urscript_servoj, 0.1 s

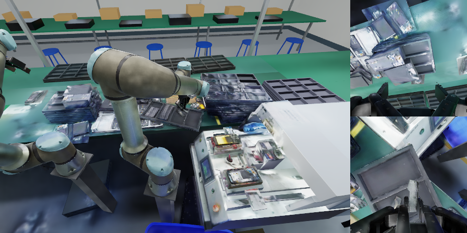R joints 70 -88 119 -122 -90 -76, 467 -298 876, 0 -1 -100, -84 54 0, 19. L joints 129 -120 107 -102 -108 35, 252 542 1182, 49 1 -87, -2 100 0, 88. Camera -339 -409 1566, 71 15 -69, 20 -98 -1
servoj([1.2202, -1.5422, 2.0810, -2.1244, -1.5765, -1.3331]) # right
rq_move(201) # right
servoj([2.2568, -2.0870, 1.8652, -1.7715, -1.8877, 0.6162]) # left
rq_move(0) # left

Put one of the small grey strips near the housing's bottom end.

servoj([1.0742, -1.7208, 2.2259, -2.0914, -1.5748, -1.4696]) # right
rq_move(254) # right
